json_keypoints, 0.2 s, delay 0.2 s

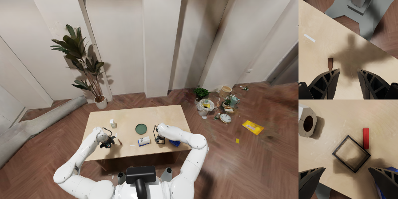R 456 -185 91, 13 3 -99, 54 -84 5, 78. L 419 292 123, 2 -17 -99, -55 82 -15, 30. Camera -78 -30 1257, 68 -5 -73, -7 -100 0
{"right": {"points": [440.6, -188.3, 209.6, 429.4, -144.2, 88.4, 482.5, -225.9, 93.0]}, "left": {"points": [416.6, 312.4, 241.3, 404.9, 312.5, 119.3, 432.6, 271.2, 126.9]}}

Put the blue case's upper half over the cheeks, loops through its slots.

{"right": {"points": [447.2, -252.6, 198.9, 425.5, -213.0, 77.5, 487.2, -288.5, 81.0]}, "left": {"points": [416.6, 312.4, 241.2, 404.9, 312.5, 119.2, 432.5, 271.4, 126.8]}}
